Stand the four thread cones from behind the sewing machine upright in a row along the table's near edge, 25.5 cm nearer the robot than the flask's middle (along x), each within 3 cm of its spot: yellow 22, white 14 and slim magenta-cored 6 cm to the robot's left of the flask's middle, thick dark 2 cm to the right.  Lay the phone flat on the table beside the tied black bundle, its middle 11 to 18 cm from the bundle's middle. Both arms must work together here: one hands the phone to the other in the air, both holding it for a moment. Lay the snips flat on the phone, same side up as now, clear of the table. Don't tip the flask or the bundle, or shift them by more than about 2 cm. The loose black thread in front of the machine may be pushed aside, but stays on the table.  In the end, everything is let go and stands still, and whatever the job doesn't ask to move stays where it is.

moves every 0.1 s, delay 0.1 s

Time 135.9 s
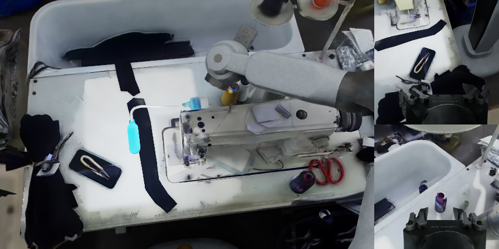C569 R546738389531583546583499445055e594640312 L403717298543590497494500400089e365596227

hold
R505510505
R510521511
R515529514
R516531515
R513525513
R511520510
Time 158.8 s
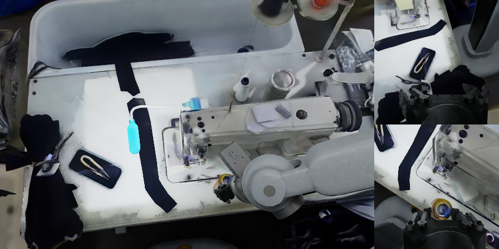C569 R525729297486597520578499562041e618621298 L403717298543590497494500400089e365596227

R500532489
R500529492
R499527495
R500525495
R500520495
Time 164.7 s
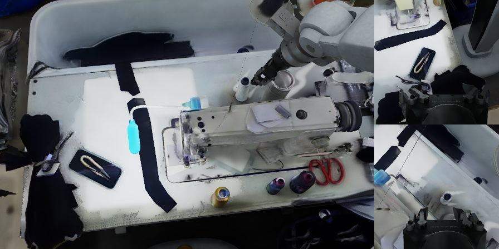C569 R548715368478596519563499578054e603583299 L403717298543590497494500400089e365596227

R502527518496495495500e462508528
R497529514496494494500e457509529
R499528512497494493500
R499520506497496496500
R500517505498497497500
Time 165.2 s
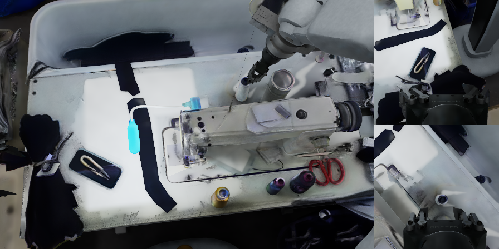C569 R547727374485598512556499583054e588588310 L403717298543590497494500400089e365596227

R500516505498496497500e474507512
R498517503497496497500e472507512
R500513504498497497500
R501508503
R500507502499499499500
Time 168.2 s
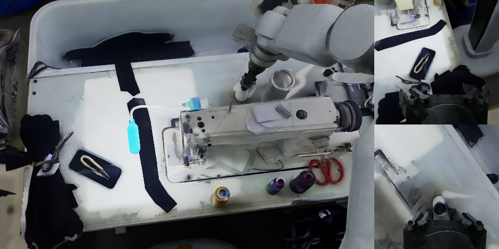C569 R545749377491599506548499588031e572604319 L403717298543590497494500400089e365596227

R500489500
R501479500
R502473501e511481494
R504474499e511482493
R501485498
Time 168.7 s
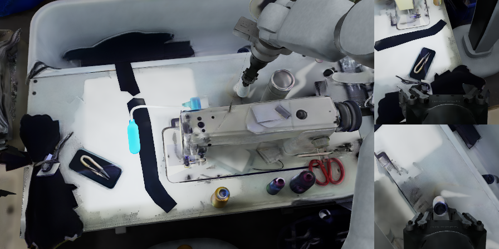C569 R546741377491599506548499588031e574600318 L403717298543590497494500400089e365596227

R500494499
R501501498
hold
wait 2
R500490496500500501490
R499479493501499502490
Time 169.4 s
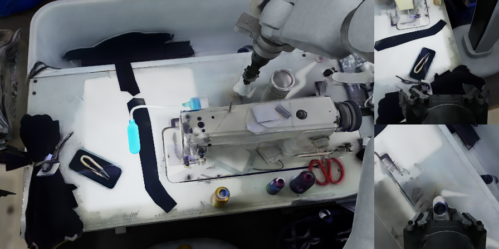C569 R546739377491599505548500588031e575596317 L403717298543590497494500400089e365596227

R498464492502498503490
R497457490503498504490
R496454488503498505490
R497455487503498505490
R497455486503498505490
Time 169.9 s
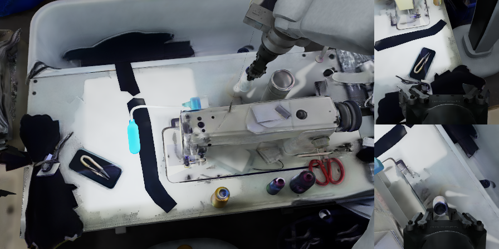C569 R545721371485598508546500589031e583582309 L403717298543590497494500400089e365596227

R497455485502498505490
R497457482502497504490e511467472
R498459481503497504490e510468470
R500464475502497504490
R502467471501498504490
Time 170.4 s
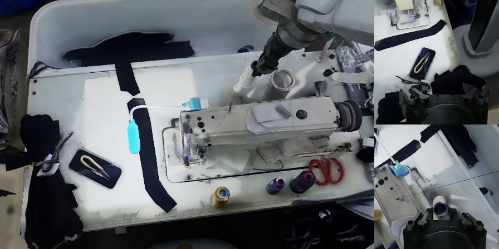C569 R544698361476596511541499591031e591566293 L403717298543590497494500400089e365596227

R503473467501497503490
R503476465502497502490
R503483463501497501490
R504487464
R504493475500498501490
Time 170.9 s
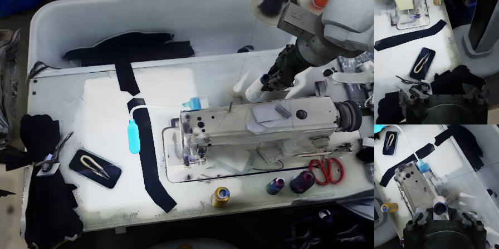C569 R546688346473596511537499593031e599557279 L403717298543590497494500400089e365596227

R505496474
R505497469500498500490e505490477
R504498473e502490481
R504501474500498499490
R505504469
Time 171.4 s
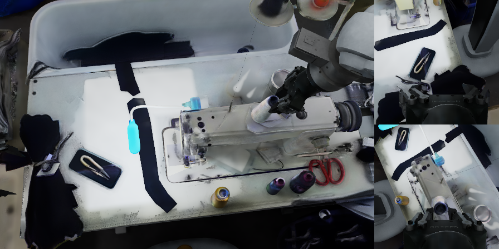C569 R549687332473596510535500594031e603554269 L403717298543590497494500400089e365596227

R503504472500498499490
R502508473
R502512471500498499490e510503490
R501512472
R499517475499499498490
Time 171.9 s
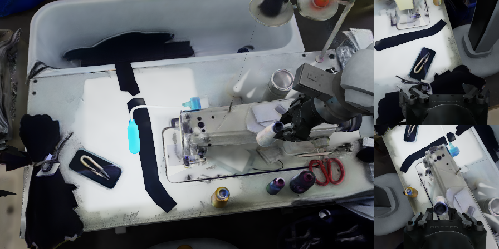C569 R551692317474596509531500595031e607553263 L403717298543590497494500400089e365596227

R499523477500500497490
R499519479
R497520481498500498490
R497525485499500497490
R495530483498499497490
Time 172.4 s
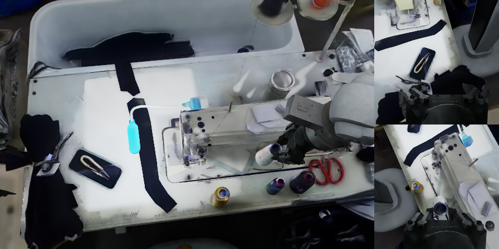C569 R551701309478597509532498595031e607556267 L403717298543590497494500400089e365596227

R495530485498500497490
R494529488498500497490
R494529489498500497490
R495528491498500497490
R495528492
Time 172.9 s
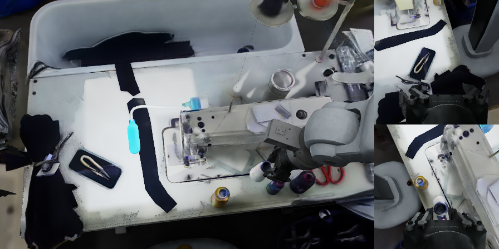C569 R548715303483598506532499595031e603564283 L403717298543590497494500400089e365596227

R495527494499500498490
R495527493499501497490
R494528494
R494529493499500498490
R495531493498500497490
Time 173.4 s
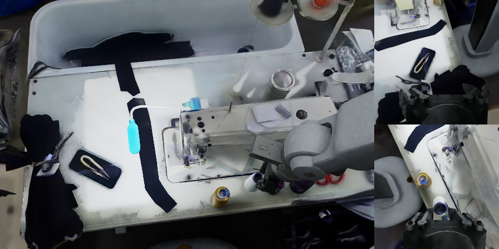C569 R546730299488599505533499594031e598576298 L403717298543590497494500400089e365596227

R495530495
R497519498
R499516499
R498517502
R499518501
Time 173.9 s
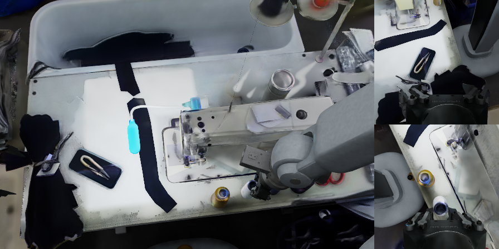C569 R545740297490599504533500595031e594585306 L403717298543590497494500400089e365596227

R499514502
R499509502
R499507502
R499507502
R500507502
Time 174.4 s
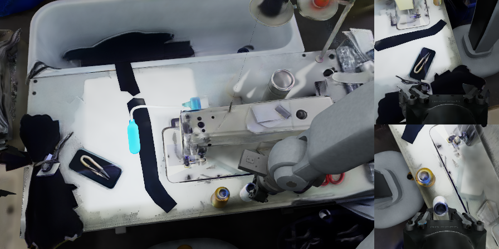C569 R545746297490599503533500595031e592591310 L403717298543590497494500400089e365596227

R499507502
R499507503
R499507502
R500505503
R499502502501500499521
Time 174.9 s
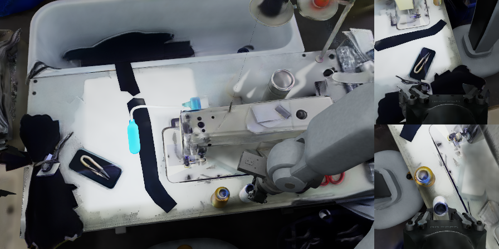C569 R545749297490599503533500595031e591594311 L403717298543590497494500400089e365596227

R499501502501500499521
R499500501500500500518e502502500
R500500500500500500506e504502499
hold
hold
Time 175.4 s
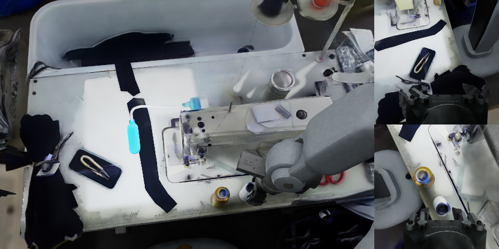C569 R545749297490599504533499595050e592594311 L403717298543590497494500400089e365596227

hold
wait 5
R500491500
R500482500
R500473501
R500469502
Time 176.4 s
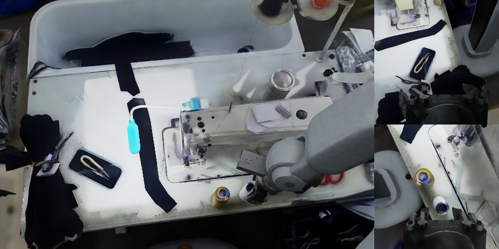C569 R544745298491599504532499595050e593590309 L403717298543590497494500400089e365596227

R500467506501501502500
R499468508501501503500e515471475
R500469510501501503500
R500470512502500504500
R500470514502500504500
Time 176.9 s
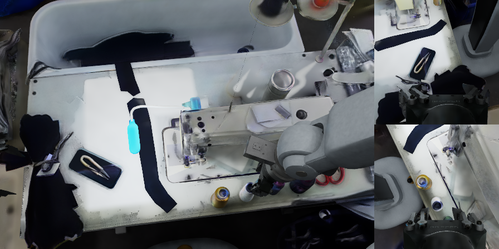C569 R544729301487599505533500594050e599577298 L403717298543590497494500400089e365596227

R500470513501501504500
R500470515502501504500
R500469515502501504500e505476471
R500469514502501504500e503476471
R500469516503501504500
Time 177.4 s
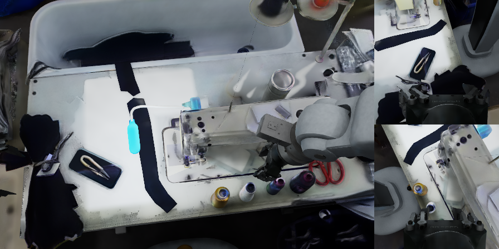C569 R544715307480598507534500594050e605566284 L403717298543590497494500400089e365596227

R500473514502501503500
R500477512502501503500
R500488507
R501496503e497496497
Re495497501
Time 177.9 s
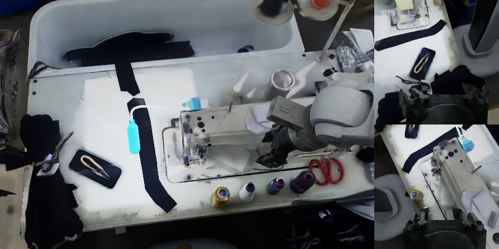C569 R544705312475596510535499594050e607560275 L403717298543590497494500400089e365596227

hold
hold
hold
hold
hold
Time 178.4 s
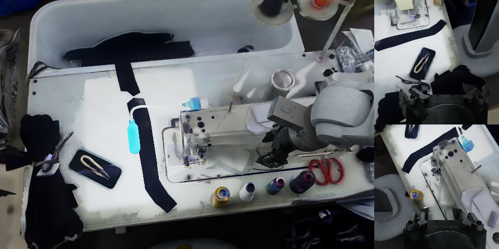C569 R544705312475596510535499594050e606559275 L403717298543590497494500400089e365596227

hold
hold
hold
hold
hold
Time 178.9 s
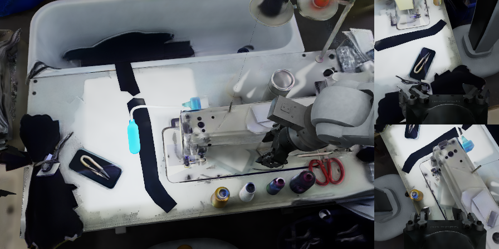C569 R544705312475596510535499594050e606559275 L403717298543590497494500400089e365596227

hold
hold
hold
hold
hold
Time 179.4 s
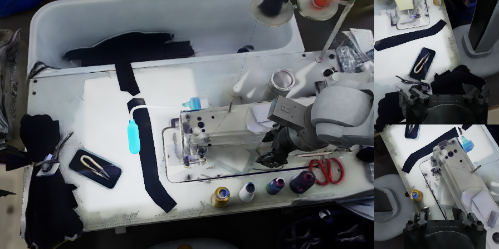C569 R544705312475596510535499594050e606559275 L403717298543590497494500400089e365596227

done
